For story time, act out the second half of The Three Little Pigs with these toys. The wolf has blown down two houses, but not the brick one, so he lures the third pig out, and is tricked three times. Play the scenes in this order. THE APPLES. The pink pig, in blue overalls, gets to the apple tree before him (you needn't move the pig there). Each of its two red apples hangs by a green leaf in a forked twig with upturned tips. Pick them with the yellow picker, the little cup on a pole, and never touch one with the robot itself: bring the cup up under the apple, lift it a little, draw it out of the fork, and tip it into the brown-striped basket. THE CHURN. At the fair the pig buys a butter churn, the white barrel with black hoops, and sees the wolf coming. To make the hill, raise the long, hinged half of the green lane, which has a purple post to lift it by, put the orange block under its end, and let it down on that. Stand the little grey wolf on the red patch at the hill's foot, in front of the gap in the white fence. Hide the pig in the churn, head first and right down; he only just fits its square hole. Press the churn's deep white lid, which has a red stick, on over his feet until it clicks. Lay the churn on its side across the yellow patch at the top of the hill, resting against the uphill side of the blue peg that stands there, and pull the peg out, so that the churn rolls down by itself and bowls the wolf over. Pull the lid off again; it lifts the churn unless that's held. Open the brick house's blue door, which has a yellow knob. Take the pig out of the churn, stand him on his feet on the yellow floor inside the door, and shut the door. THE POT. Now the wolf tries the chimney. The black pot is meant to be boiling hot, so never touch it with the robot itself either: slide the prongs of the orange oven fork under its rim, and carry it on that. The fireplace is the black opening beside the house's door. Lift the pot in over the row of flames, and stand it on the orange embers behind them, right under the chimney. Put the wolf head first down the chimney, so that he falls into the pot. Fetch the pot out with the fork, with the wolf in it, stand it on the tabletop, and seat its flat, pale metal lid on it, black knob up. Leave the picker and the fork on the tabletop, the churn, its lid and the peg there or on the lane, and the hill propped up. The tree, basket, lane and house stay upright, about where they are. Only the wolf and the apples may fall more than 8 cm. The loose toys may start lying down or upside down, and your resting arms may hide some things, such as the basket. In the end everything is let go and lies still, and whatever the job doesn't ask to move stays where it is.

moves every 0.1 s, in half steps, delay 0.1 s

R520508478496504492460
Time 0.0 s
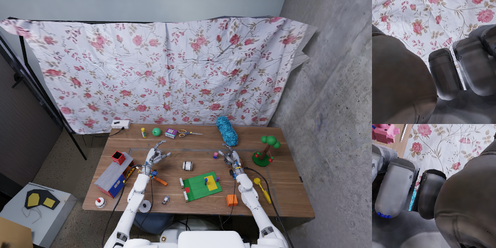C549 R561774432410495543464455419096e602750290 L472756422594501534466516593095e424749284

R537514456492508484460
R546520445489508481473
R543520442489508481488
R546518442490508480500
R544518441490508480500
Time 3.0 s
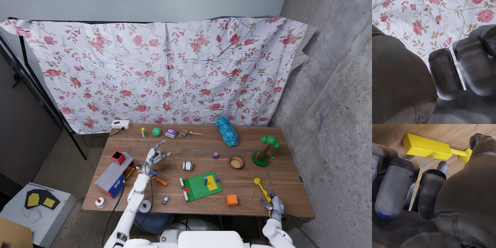C549 R626799357478583551406495468041e631717234 L472756422594501534466516593095e424749284

R516508480495504493500
R515504484498502493500
R511504486498502496500e483512479
R511504486498502496500e482516478
R510504487498504496500
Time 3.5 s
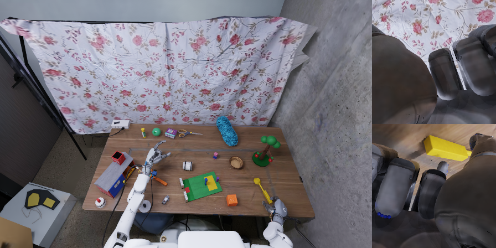C549 R630801354483585549405498470041e630718232 L472756422594501534466516593095e424749284

R509502492
R507504491498502496500
R505502494
R501502496e492506491
Re492506491
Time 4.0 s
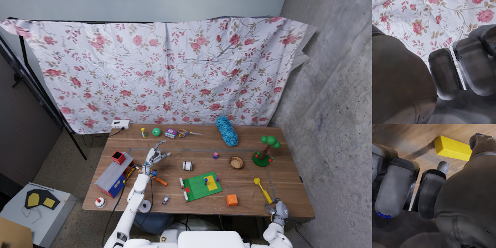C549 R632801352486587548404501471041e628718230 L472756422594501534466516593095e424749284

hold
hold
hold
R518508519
R537516537
R532522538
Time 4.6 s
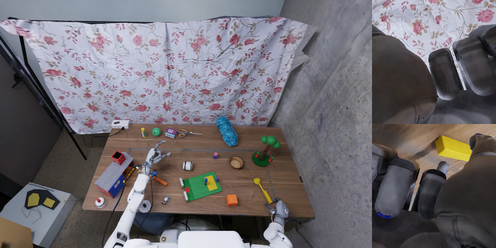C549 R634802353486587548404500471041e628720231 L472756422594501534466516593095e424749284

R515526530
R498532522
R494530521
R494518513502500501460
R498506506502500501460
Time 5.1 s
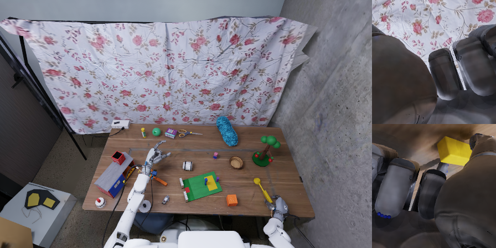C549 R636809360486587548404501472028e628725237 L472756422594501534466516593095e424749284

R500502500500500500489
R500502500500500500489
R500502500500500500489
R498482499
R498462499
R502446501
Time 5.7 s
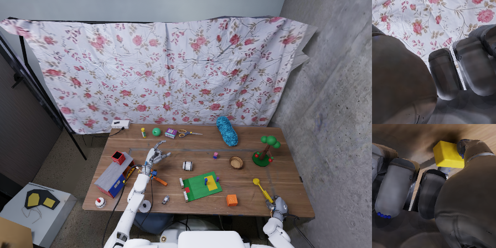C549 R636806360486586548404500472014e628724237 L472756422594501534466516593095e424749284

R503444502
R502466501
R502486501
hold
hold
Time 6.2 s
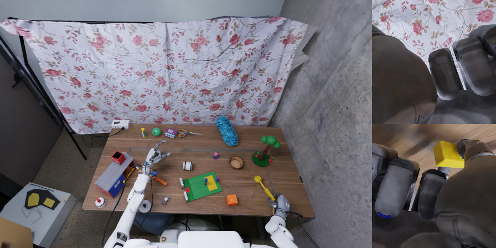C549 R636799360486586549404500472014e630721236 L472756422594501534466516593095e424748284

hold
hold
R477486513499490494490 L521500489503504510460
R452474526497482490490 L544502476504508521460
R440470531499478489490 L554502471504508524474
R437472532499478489490 L553502468504508524489
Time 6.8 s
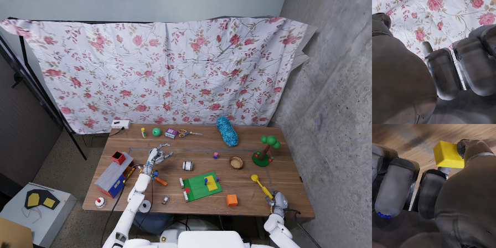C549 R629795364486588546407505463014e632719239 L478756419594511531468510594047e422747283

R437472532498478486490 L556504468506510525500
R438472530500478487490 L552502470505510522500
R438470533499478489490 L552502470505510522500
R438472533497478488490 L555502469506510525500
R440468534500478487490 L555502469504508524500
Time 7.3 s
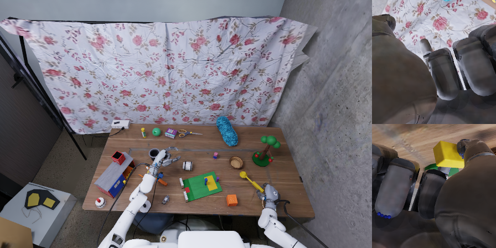C549 R615789371488590542417514446014e636716249 L492756411592530525474499597041e418745281

R440468531500478487490 L553500468504508524500
R438470530500478487490 L556502468504510524500
R440470531499480489490e505500542 L555500469505510522500
R440470531499478489490e502504542 L555498469507510523500
R437468534500478487490 L555498469506510525500
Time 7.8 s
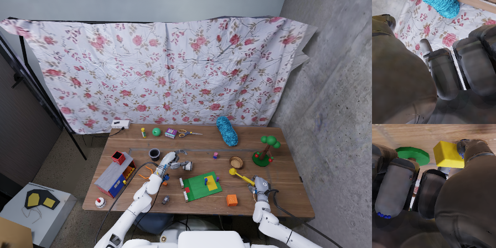C549 R600782378491592538431522431014e639713261 L504757404585549520483490598041e415743281

R441468533500480487490 L554496471504510524500
R440468534499478489490 L556496471505510522500
R437466534500478487490 L558496469507510523500
R443466534500480487490e496510540 L556498471505510522500
R438470533499478489490e493512538 L556496471505510522500
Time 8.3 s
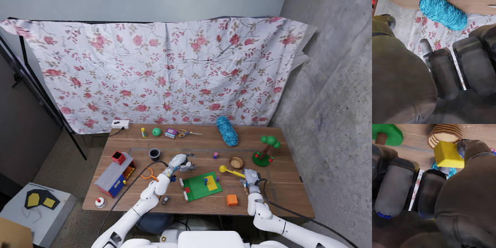C549 R587775385495593536446528420014e640712273 L516758398575564517492483598041e415742284

R437470532499478489490 L558496469506510525500
R440470531500480490490 L558494469505510522500
R438470533500480490490 L559492470505510522500
R437470532499478489490 L559496470505510522500
R444472529497480490490 L556492471505510519500
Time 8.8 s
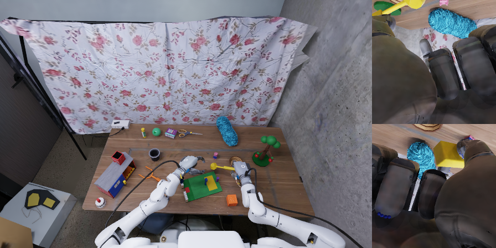C549 R571767393499594533467531411014e638714283 L530759390558580515505478597041e417742291

R464480520499488494490e490516515 L537494478503506512500
R471484518501490496490e490518510 L519494489
R472488516499490494490 L507498498
R474484517501490496490
R476486514501492496490
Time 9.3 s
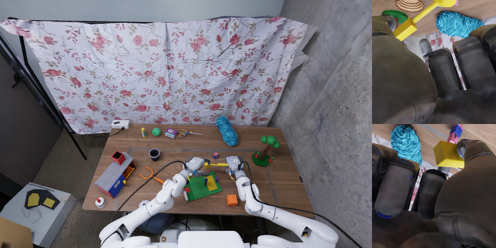C549 R564764397501595533477532408014e636716288 L535758388554583515509477597041e419742295

R481490511501494496490
R483492509500494497490
R485494509
R487492507501494498490e493512502
R485492506500494497490
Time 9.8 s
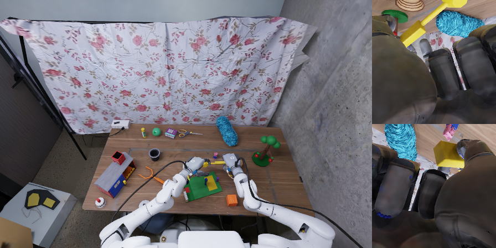C549 R560762399502595532483532407014e635717291 L535758388554583515509477597041e420742295

R491494508
R492494507
R496498502
hold
hold
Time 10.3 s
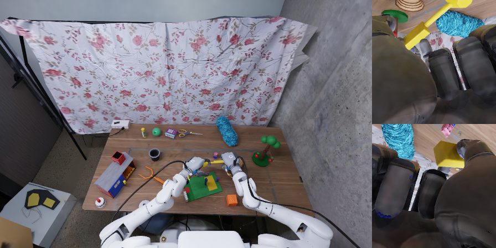C549 R558761400503595532484532407014e634718292 L535758388554583515509477597041e420742295

L512502520502502497500
L526504541505504494500
L532504550505502494500
L532504550507502495500
L521502529
L516508525
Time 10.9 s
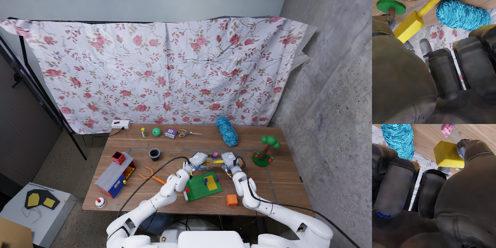C549 R558761400502595532485532407014e634718292 L541759397558580517510472596041e426743301

L520508526502502497500
L521506525
L516512515
L514512508
L512512504
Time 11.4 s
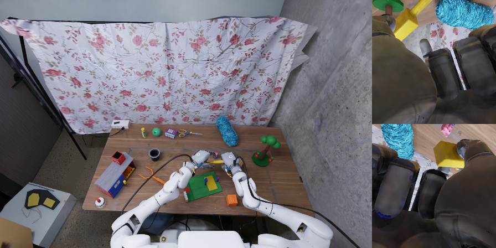C549 R558761400502595532485532407014e634718292 L546762402559579517510471595041e431744304

L508506503
L506506502
L509508502
L510512503
L512512501
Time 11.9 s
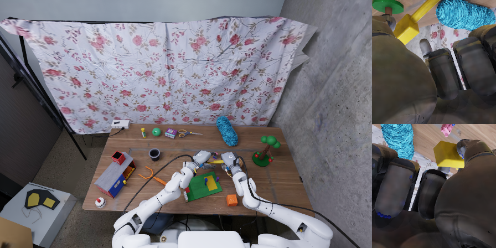C549 R558761400502595532485532407014e634718292 L547764403559579517510471595041e432744305

L504506501
L503502500501500498460
L500498500501500498460
L500500500500500500489
L498500499500500500489
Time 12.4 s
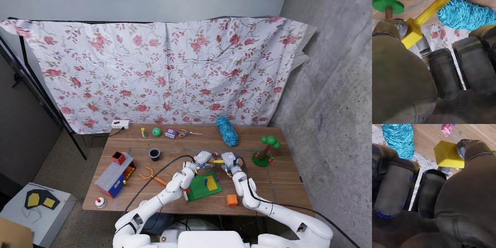C549 R558760400502595532485532407014e634718292 L549765403560578518510471595014e433745305

L498500499500500500489
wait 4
R500504500500498500530
R500508497500498500530 L501498498
R501484493498500499519
R501458488
R500432490 L500502500497500495490
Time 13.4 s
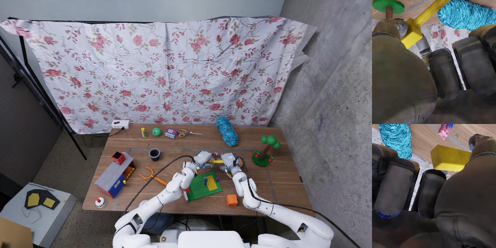C549 R558760399503595531486531406038e635717291 L549765403560578518510471595014e433745305

R500426490 L500502500493500489490
R504446495498498516500 L499502502488500480490
R509464502492496532500e523468455 L499500502482502471490
R524470509494500533500e520478439 L496502505481500470490
R530476511493502535500 L495504506482500471490
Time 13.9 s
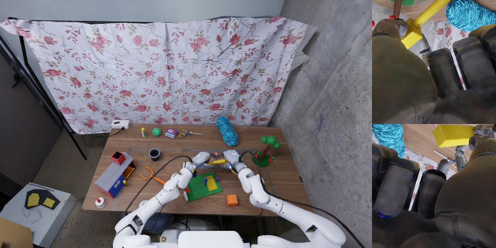C549 R557748396483595525483522404038e638711286 L549765403574567508507481598014e434747303

R529486508492500537500 L498502503482500471490
R531490509490500535500e495536445 L495504503479500471490
R531500506488500534500e484564452 L496504502481500470490
R526506503487500539500 L498504503482500471490
R523510503487500539500 L498506503481500470490
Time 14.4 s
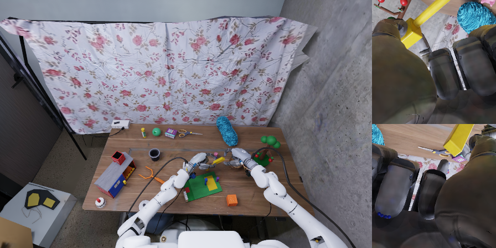C549 R561746397452587514481506402038e638716275 L548765403589545498505496600014e438749300

R522514502487500539500 L498504503481500470490
R516516500487498539500 L497506500481500472490
R511520499487498539500 L499506502481502472490
R507520498488500534500 L499504502481502472490
R502520494489498530500 L499504502484500475490
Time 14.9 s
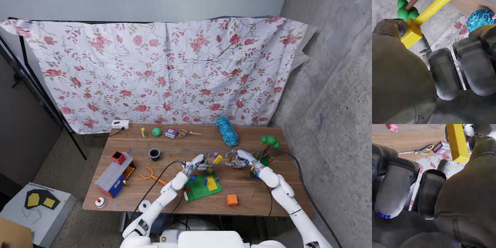C549 R563750396425567504484489402038e633726271 L548765403598519491507512599014e443752299

R499516494491498524500 L500504500488500480490
R498514496491500524500 L500504500488500483490
R494510495492498527500 L499500502488500480490
R493512492492498527500 L500500500488500480490
R497510498494500513500 L502504501493500489490
